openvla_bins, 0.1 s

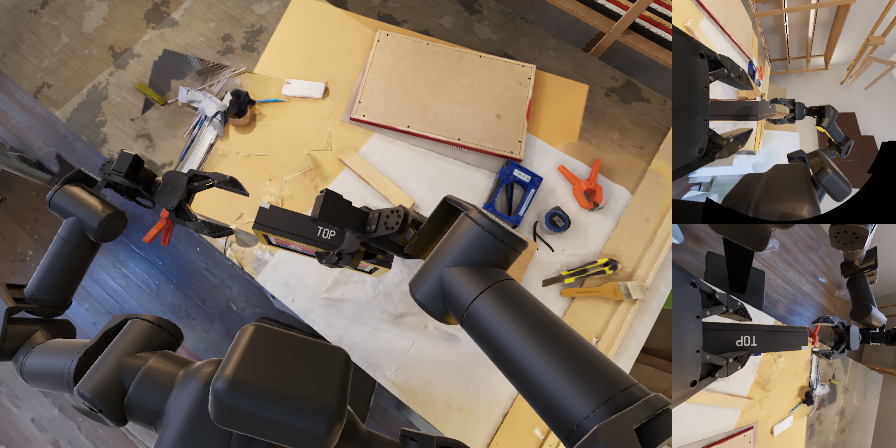R -18 25 696, -53 8 84, 27 -93 26, 56. L -185 -23 697, 96 28 -5, -29 93 -25, 75. Camera 957, 1 -29 -96

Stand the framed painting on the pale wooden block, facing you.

128 128 128 128 128 128 36 128 128 128 128 128 128 179
